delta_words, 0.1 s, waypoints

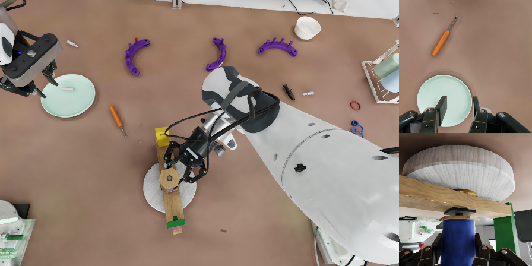R -21 610 107, -60 44 -67, 75 0 -66, 48. L -358 500 324, 0 100 -1, -43 0 -90, 41. Camera 706, 10 92 39, 99 -10 0

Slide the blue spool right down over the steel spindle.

R down 8 tipaway 0 close 40 L left 1 tipaway 0
